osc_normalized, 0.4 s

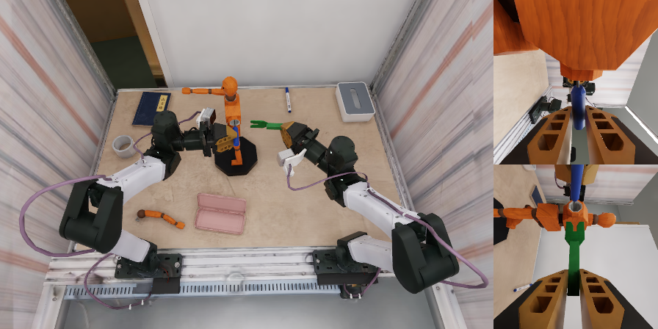R 321 -115 279, 71 71 3, -4 -1 100, 14. L 293 33 281, 7 -100 0, 6 0 100, 15. Camera -171 4 939, 50 -1 -87, -2 -100 0

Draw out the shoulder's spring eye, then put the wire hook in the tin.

[0.000, 0.000, 0.000, 0.000, 0.000, 0.000, 1.00, 0.000, 0.000, 0.000, 0.000, 0.000, 0.000, 1.00]
